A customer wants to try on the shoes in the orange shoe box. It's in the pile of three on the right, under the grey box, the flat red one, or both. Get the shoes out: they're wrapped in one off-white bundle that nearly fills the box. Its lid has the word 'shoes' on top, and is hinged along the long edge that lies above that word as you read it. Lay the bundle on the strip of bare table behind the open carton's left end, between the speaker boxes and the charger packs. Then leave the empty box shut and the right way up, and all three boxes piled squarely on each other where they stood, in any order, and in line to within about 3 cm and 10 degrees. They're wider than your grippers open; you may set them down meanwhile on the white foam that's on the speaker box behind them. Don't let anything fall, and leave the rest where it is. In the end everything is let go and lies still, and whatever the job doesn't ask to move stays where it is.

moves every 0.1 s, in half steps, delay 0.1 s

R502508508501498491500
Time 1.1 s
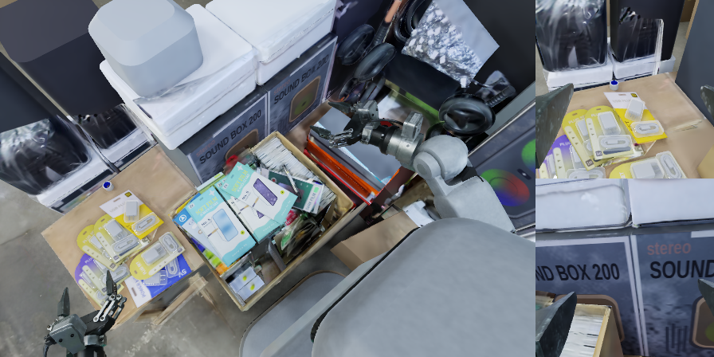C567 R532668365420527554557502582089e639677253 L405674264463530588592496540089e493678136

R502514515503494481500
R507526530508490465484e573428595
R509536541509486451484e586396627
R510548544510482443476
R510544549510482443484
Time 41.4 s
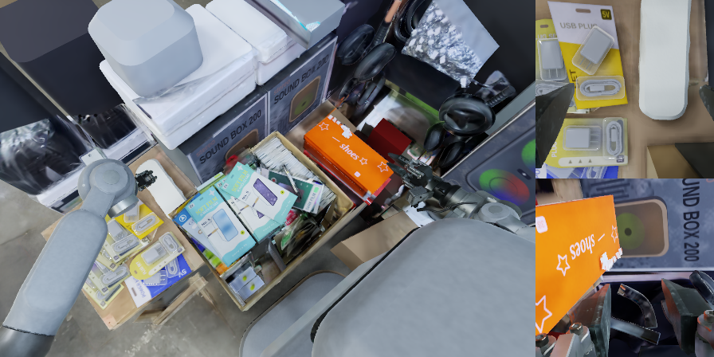C567 R588700353438530572481405523042e655626226 L409703323475592530576500565088e409622213

R451374547516494512517
R448374545514494511512
R445372546514494511517
R447374547514494511512
R444374545514494511517
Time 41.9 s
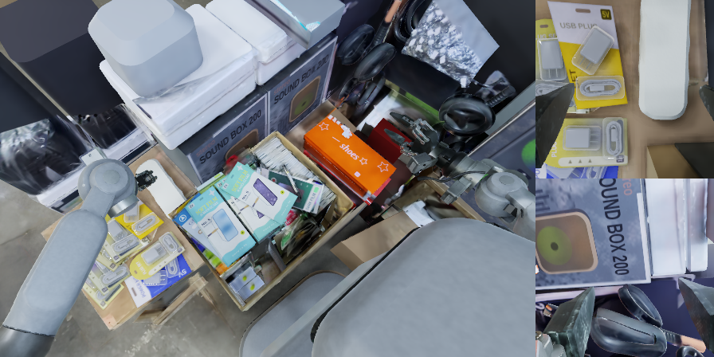C567 R578671365433515573491401512067e658626232 L409703323475592530576500565088e409622213

R444376545515494510512
R435388551515494510515
R427400556512494507510
R413418563508494505506
R405430568507494504500
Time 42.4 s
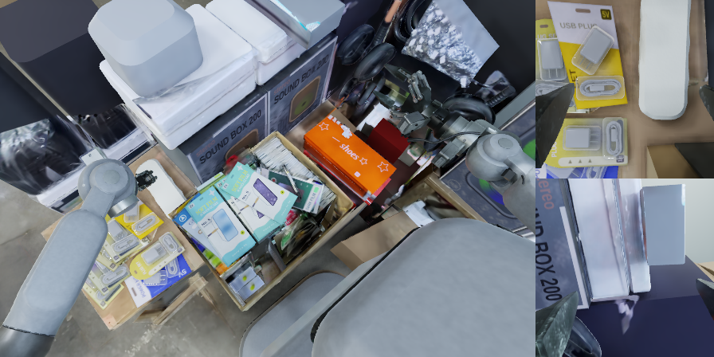C567 R564646380431503572499400503087e662629249 L409703323475592530576500565088e409622213

R398448573505496503500
R397458577
R416472556
R441480538
R472490518
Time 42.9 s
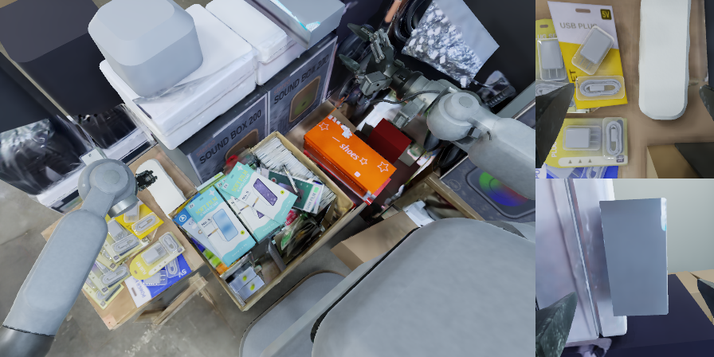C567 R542635397430500571500400500088e663632280 L409703323475592530576500565088e409622213

R489496503
hold
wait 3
R479498518
R462498538
R443500554
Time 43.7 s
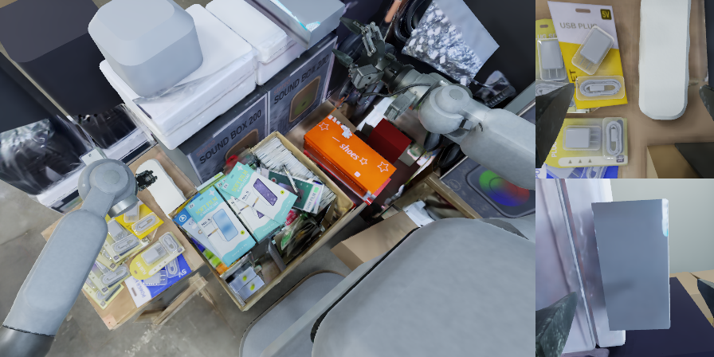C567 R538635401430500571500400501088e661630289 L409703323475592530576500565088e409622213

R436502561
R446502549
R463500533
R482500517500498500460
R494500506500498500460
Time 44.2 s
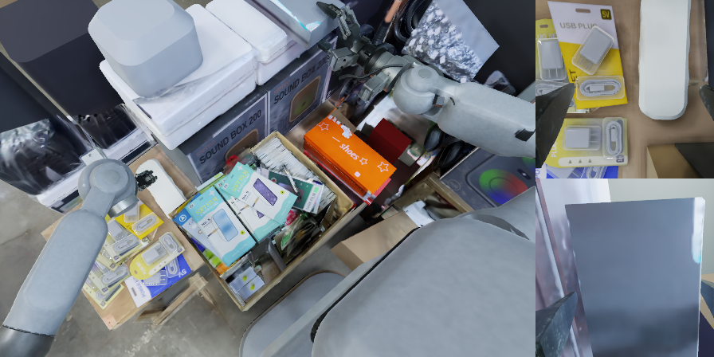C567 R526635412429500570500400500084e655624307 L409703323475592530576500565088e409622213

R501500503500500500460
R500500500500500500460
R500500500500500500460
R500498500500500500460
R500498500500500500460
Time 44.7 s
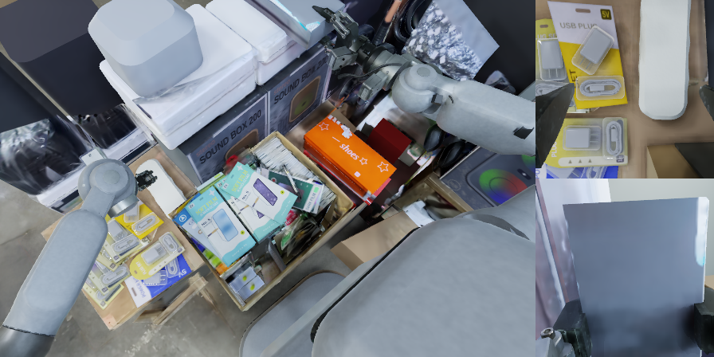C567 R526635412429500570500400501057e654624307 L409703323475592530576500565088e409622213

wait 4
R501478498
R501456498
R534452469
R562456442
R588466423504502505490
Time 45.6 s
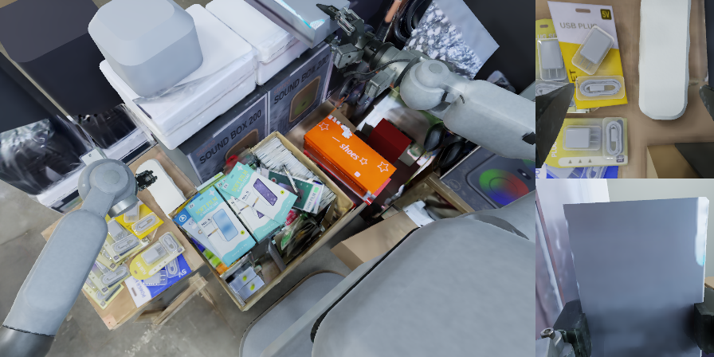C567 R530632409429503570498400503057e657627300 L409703323475592530576500565088e409622213

R596474414504502505490
R600482412
R600484412
R602486413
R605488412
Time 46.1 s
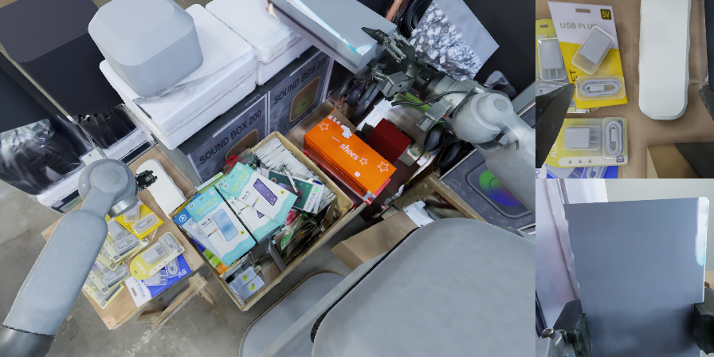C567 R553629387428502570500400502057e662638262 L409703323475592530576500565088e409622213

R601492417
R600498419
R589516426
R579530434
R567558445
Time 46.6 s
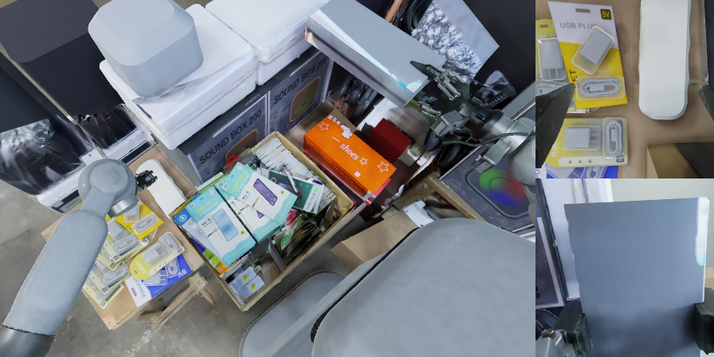C567 R576632366428501569499400501057e652639226 L409703323475592530576500565088e409622213

R560576453
R545594462
R534604469500502507490e478500472
R527610472500500507490e506464490
R526624467495498504490
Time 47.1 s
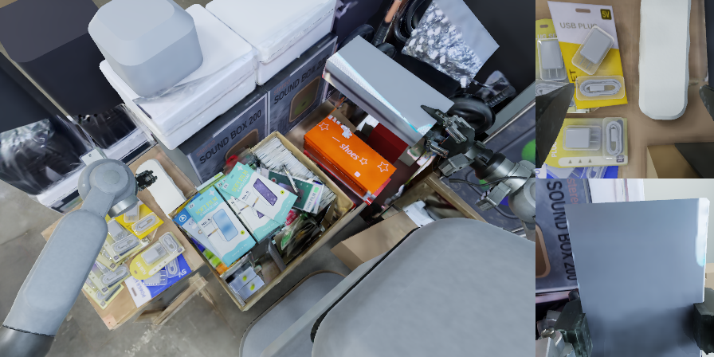C567 R588655355429501570499400500057e641645212 L409703323475592530576500565088e409622213

R527630468495500504490
R528618470499502506490e500516507
R525618471499502506490e505518515
R524622470
R518622478
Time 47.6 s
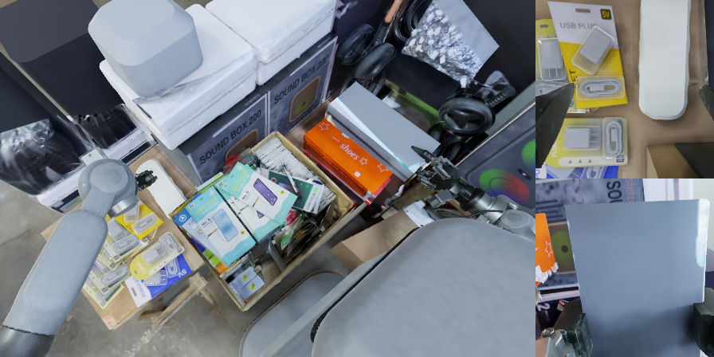C567 R595688346428503570498400502057e642645214 L409703323475592530576500565088e409622213

R515620488500500507490e523532550
R507594497e538512559
R498576496
R496534500
R498504503e509496513
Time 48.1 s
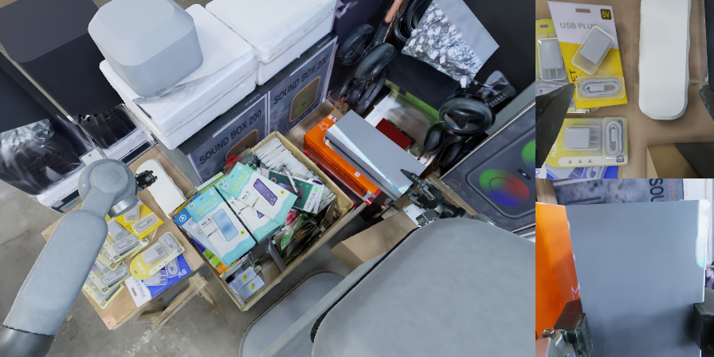C567 R597714343428503569500400503057e645652222 L409703323475592530576500565088e409622213

R498488503e511490509
R497490501
R497490501
R497490501
R499490502
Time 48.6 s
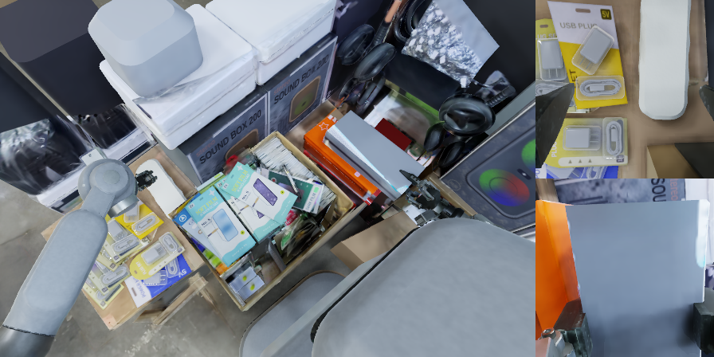C567 R597714344428502570500400503057e646652224 L409703323475592530576500565088e409622213

R497492501
R497496501
hold
hold
hold
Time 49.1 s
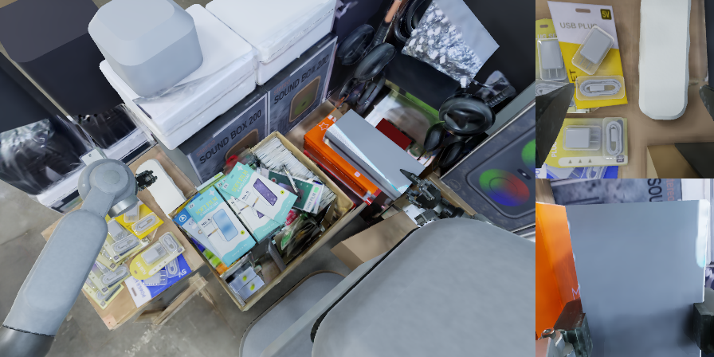C567 R597713344428501569501400502057e647652225 L409703323475592530576500565088e409622213

hold
R501522503499498497490
R503542507499496497490
R504546505e527498550
R503536502e531488548
R497526493497498498530
R500516493497498498530
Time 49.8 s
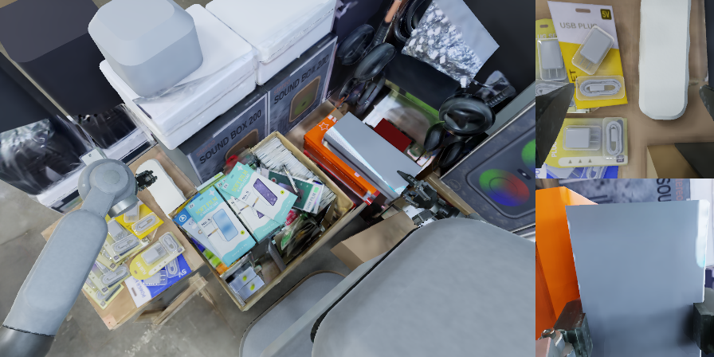C567 R597720345427501568500400502058e650653232 L409703323475592530576500565088e409622213

R503506499499500497526
R502512497498500496510
R502514497
R503514495
R503510495
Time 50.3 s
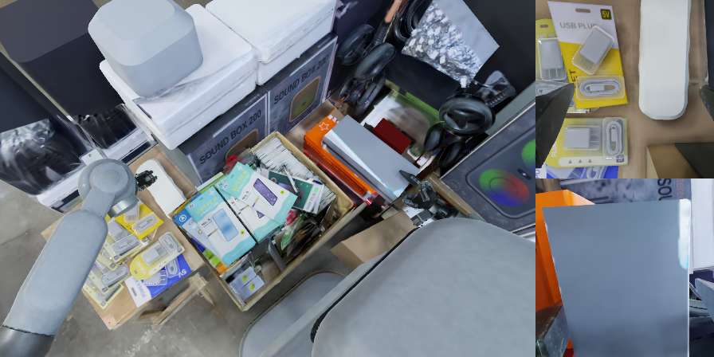C567 R597720345427501568501400501086e651653232 L409703323475592530576500565088e409622213

R502508497
R501506498
hold
hold
hold
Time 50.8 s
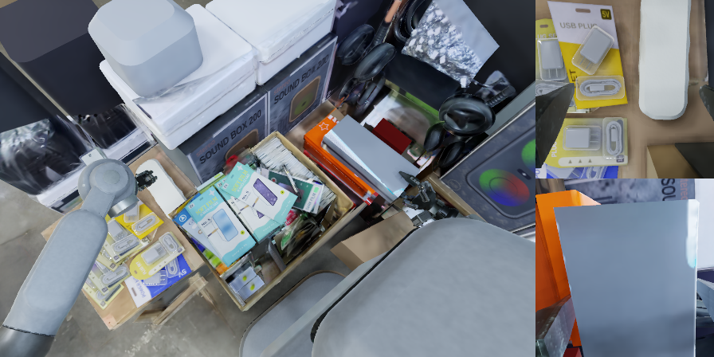C567 R597721345427502568500400502086e651652232 L409703323475592530576500565088e409622213

hold
R512500489
R522500476
R542502456e521458504
R556500441497500498500e527444505
R537482457483498482500
R513456482473498471500
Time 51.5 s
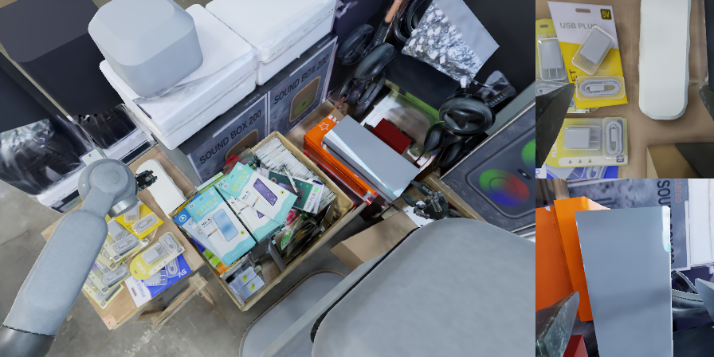C567 R605721336427505569497400505086e654644232 L409703323475592530576500565088e409622213

R471436520482496479500e530382509
R445448543492496490500e525428532
R424462556497494498500
R423466563
R437468552
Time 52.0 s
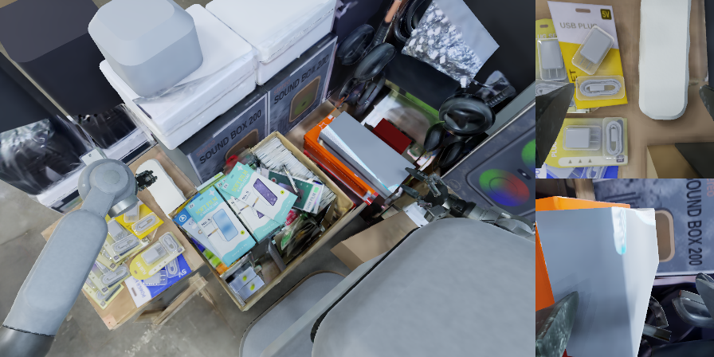C567 R598713344429525566484403518086e659625234 L409703323475592530576500565088e409622213

R451472537
R489474507
R513468482
R532468471
R537472467e499446487
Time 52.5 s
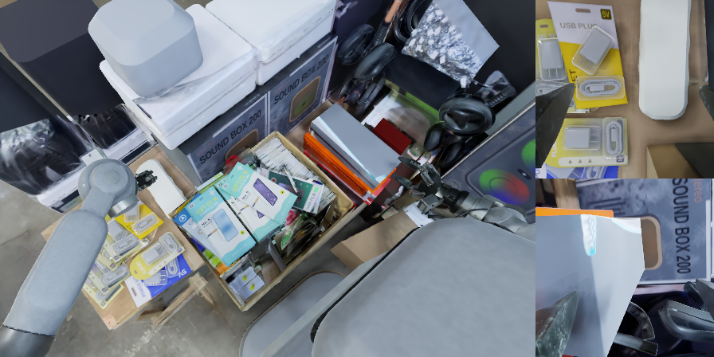C567 R594706347428522566485403517086e660624236 L409703323475592530576500565088e409622213

R522482481e501462498
R505496492
R496496502
R496496502
hold
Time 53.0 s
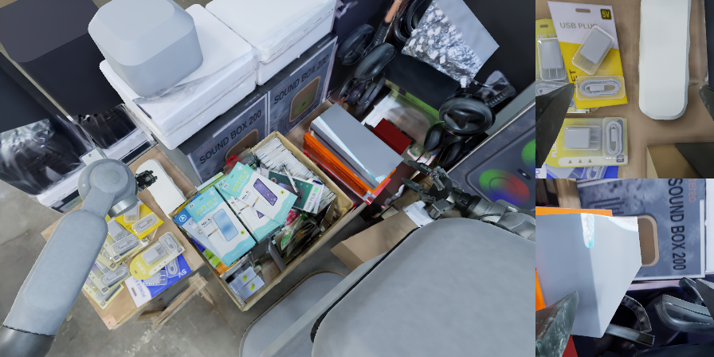C567 R598704343428523566485403517086e660618234 L409703323475592530576500565088e409622213

hold
hold
hold
hold
hold
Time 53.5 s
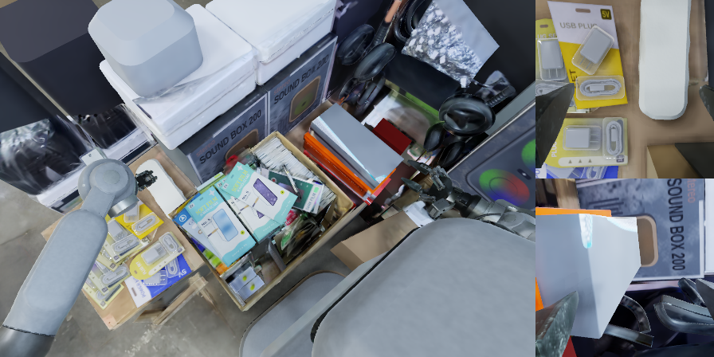C567 R598703343428522566485403517086e660618234 L409703323475592530576500565088e409622213

hold
hold
hold
hold
hold
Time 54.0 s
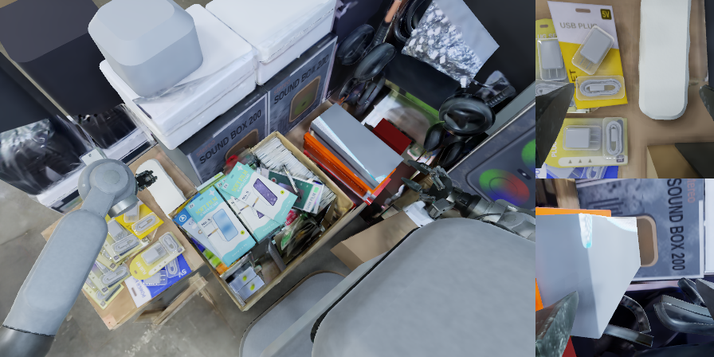C567 R598703344428522566485403517086e660618234 L409703323475592530576500565088e409622213

hold
hold
hold
hold
hold
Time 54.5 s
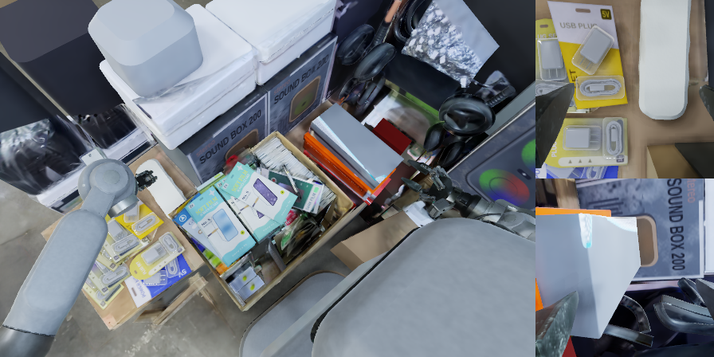C567 R598703344428522566485403517086e660618234 L409703323475592530576500565088e409622213

done
